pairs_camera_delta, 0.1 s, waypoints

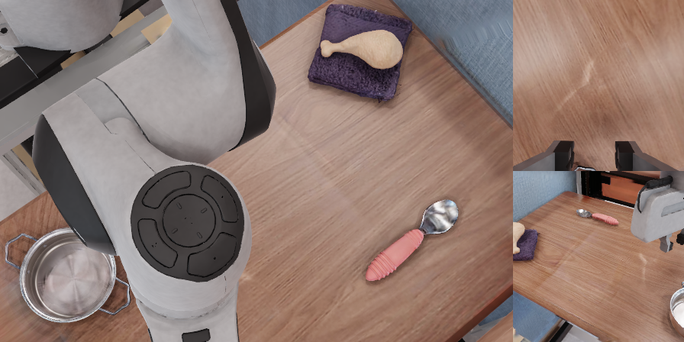R -75 113 704, -12 29 95, 20 94 -27, 31. Camera 780, 0 -33 -94

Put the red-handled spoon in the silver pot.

position x=+31 y=-7 z=+3 rotation rx=+0.9 ry=+0.3 rz=-0.8 grip=+1
